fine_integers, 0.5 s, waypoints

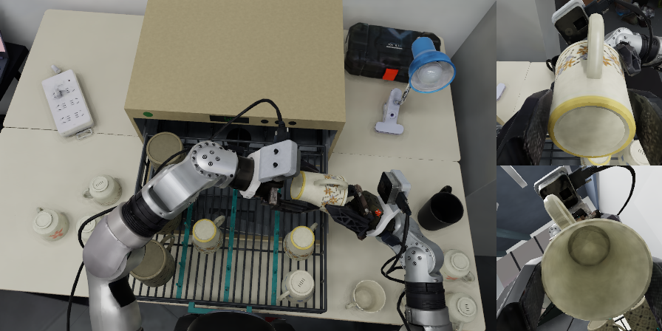R 302 -128 347, 16 83 53, 86 15 -49, 65. L 304 -103 360, -2 -93 -36, -100 2 1, 56. Camera 78 -20 958, 40 3 -92, 7 -100 0
30228,-12777,34704,-9848,-3925,-10377,6452,30389,-10343,36004,14656,-14764,9900,5562

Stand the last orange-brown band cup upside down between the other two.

30190,-12818,34760,-9889,-3933,-10418,7480,30278,-10307,35937,14722,-14763,9890,3902
